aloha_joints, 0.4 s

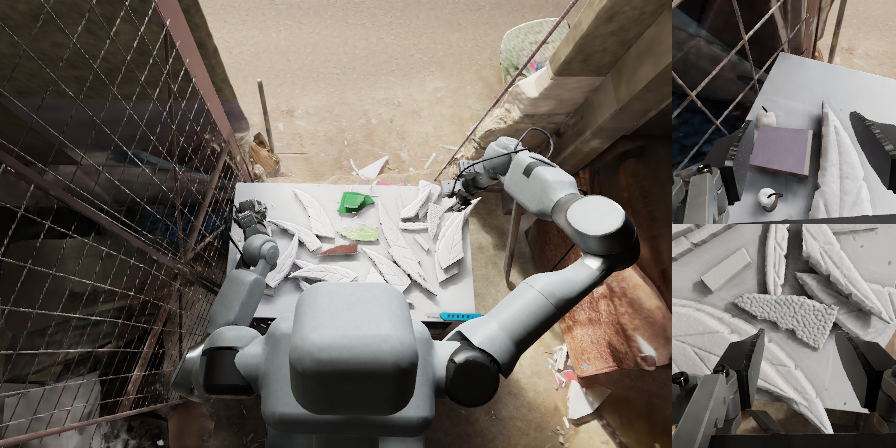R joints -132 -44 62 78 45 2 -52, 487 -301 137, -3 24 -97, 99 12 0, 49. L joints 69 -64 -14 -105 -53 26 -51, 496 336 58, 67 32 -67, 42 -91 -1, 63. Camera 6 13 1389, 31 2 -95, 3 -100 -1
[1.202, -1.111, -0.245, -1.830, -0.921, 0.457, -0.895, 0.63, -2.304, -0.764, 1.087, 1.363, 0.780, 0.039, -0.915, 0.49]

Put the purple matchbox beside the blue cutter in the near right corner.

[1.186, -1.066, -0.204, -1.830, -0.970, 0.420, -0.925, 0.61, -2.303, -0.753, 1.085, 1.339, 0.787, 0.043, -0.926, 0.50]
